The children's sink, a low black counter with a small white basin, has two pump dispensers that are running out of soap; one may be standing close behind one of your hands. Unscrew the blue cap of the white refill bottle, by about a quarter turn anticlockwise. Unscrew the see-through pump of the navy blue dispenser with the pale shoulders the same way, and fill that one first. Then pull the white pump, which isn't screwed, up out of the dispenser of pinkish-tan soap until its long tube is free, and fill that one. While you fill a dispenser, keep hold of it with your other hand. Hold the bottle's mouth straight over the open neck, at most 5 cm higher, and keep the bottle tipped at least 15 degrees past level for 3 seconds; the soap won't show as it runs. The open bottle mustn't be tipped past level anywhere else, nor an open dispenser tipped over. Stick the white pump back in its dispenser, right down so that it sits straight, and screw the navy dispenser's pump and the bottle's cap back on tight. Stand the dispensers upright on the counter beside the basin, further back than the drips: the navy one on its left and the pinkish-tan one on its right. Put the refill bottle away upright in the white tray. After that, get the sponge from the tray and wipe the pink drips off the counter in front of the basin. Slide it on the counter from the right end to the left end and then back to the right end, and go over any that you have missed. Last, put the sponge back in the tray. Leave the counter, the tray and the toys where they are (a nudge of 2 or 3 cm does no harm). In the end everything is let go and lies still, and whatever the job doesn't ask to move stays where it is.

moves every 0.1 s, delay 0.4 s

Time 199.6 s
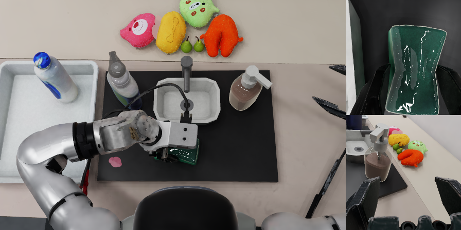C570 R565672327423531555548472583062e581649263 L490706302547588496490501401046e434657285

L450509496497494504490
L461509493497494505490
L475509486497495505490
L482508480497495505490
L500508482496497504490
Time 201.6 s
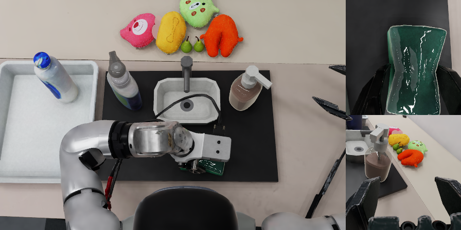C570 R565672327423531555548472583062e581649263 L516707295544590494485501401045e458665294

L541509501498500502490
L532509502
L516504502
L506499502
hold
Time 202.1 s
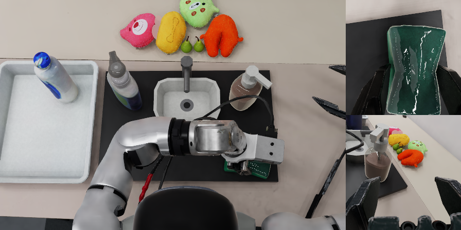C570 R565672327423531555548472583062e581649263 L539707294542590491480499402045e479663295

hold
hold
hold
hold
L492486503
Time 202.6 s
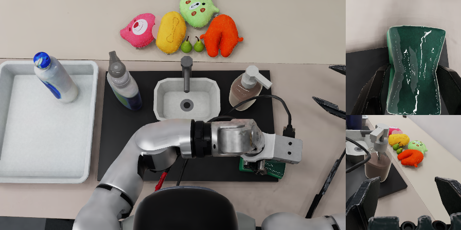C570 R565672327423531555548472583062e581649263 L543707294541591490480498402045e486660293

L485472505
L463465510500498499490
L448465511500497498490
L435470511500496498490
L434474507500497498490
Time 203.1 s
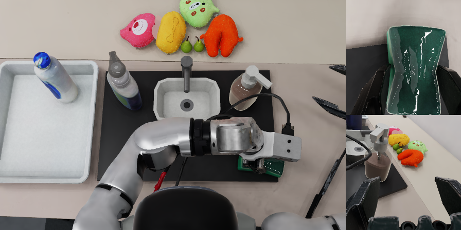C570 R565672327423531555548472583062e581649263 L540704297539592492483498401045e481659294

L431482504499497498490e428483494
L431487501499497498490e425479482
L430492498499497497490
L433495496499497497490
L433497498500497498490
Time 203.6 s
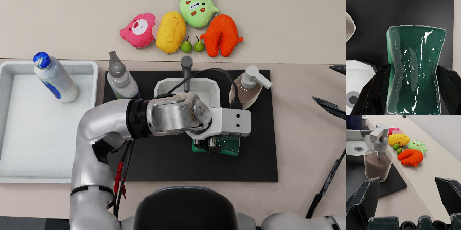C570 R565672327423531555548472583062e581649263 L510692305540592497495499400045e457653296

L432496502501497498490
L430496504501497498490
L429496505502497498490
L427496508502496499490
L425496508502495499490
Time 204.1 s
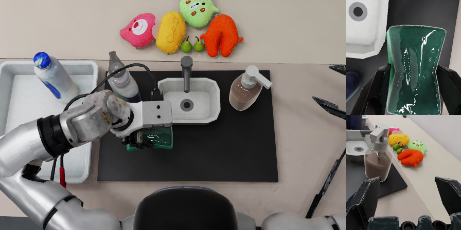C570 R565672327423531555548472583062e581649263 L475690305541591500508496400045e429645279

L425499509502494500490
L423503508502493500490
L441523506502493501490
L458541504501492501490
L478545502501494501490
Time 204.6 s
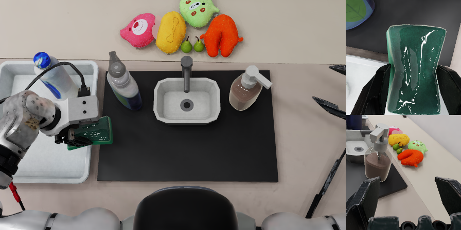C570 R565672327423531555548472583062e581649263 L443689308543590504518496402045e421641263

L485539503502495501490
L490528501501497502490
L493522499
L494511498
L494505498
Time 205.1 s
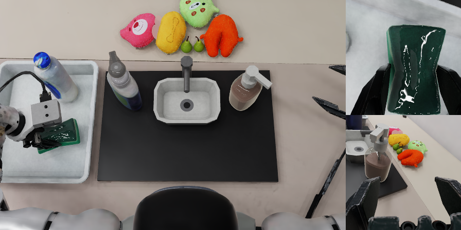C570 R565672327423531555548472583062e581649263 L428704310543590508527496404045e421647265

L495501498
L495501497
L496501497
L496501497
L496501497
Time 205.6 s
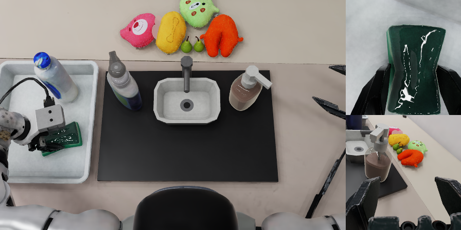C570 R565672327423531555548472583062e581649263 L427710310542590509528497404045e421650266

L496501497
L496501497
L496501497
L497500498
L497500498
L497500498
L497500499
L497500499
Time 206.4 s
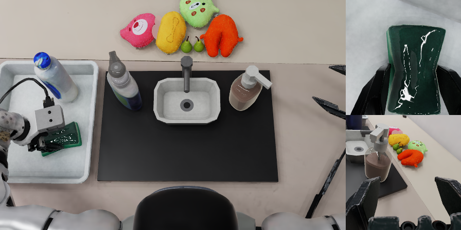C570 R565672327423531555548472583062e581649263 L427710310542590510528497404045e421650266

L497500498
L498500498
L498500499
L498500498
L498500499
L499500499
L498500499
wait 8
L500500499500500500530
L500501499500500500530
L501501500500500500521
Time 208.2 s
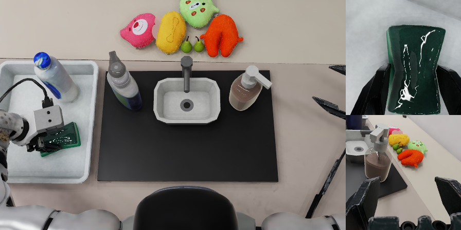C570 R565672327423531555548472583062e581649263 L426710310542590510529497404045e421650266

hold
L497487500
L492475499501500499500
L495463505503497495500
L500458511505495491500
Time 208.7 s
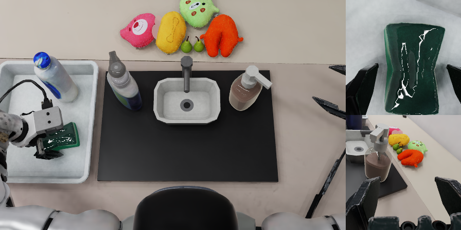C570 R565672327423531555548472583062e581649263 L426710309541591509529497404073e421649266

L502463512505494490500
L502470511504495491500
L503483508503497494500
L502490506502499497500
L503495504
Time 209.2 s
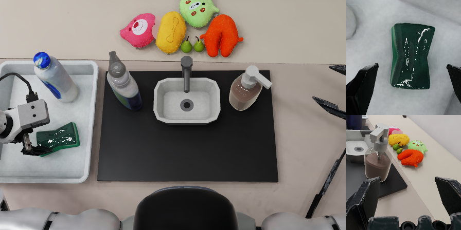C570 R565672327423531555548472583062e581649263 L423697310545588513533497406073e421646264

L503496504
L504497504
L504497504
L504497504
L504497504
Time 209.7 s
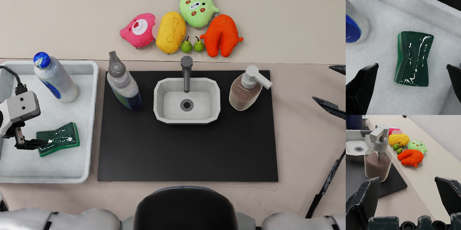C570 R565672327423531555548472583062e581649263 L422694311548586515536496407073e421645264

L504497504
L503498503
L503498503
L503498503
L503498503
L503498503
L503498502
L502498502
L503499502
L502499502
L502498502
L502498502
L502499502
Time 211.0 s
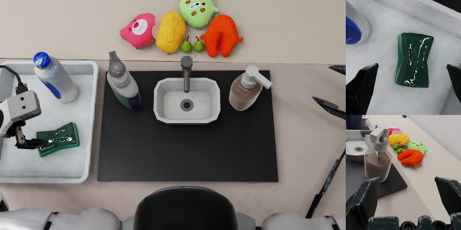C570 R565672327423531555548472583062e581649263 L423693311549586515535496407073e421645265

L502499502
L502499502
L502499502
L502499502
L501499502
L501499501
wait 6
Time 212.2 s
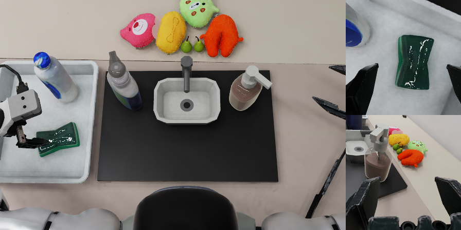C570 R565672327423531555548472583063e581649263 L423693312549586515535496406073e421645265

hold
hold
hold
hold
hold
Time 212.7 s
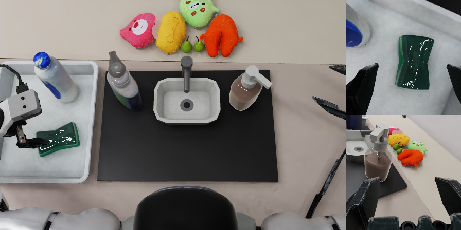C570 R565672327423531555548472583063e581649263 L423693312549586515535497406073e421645265

done
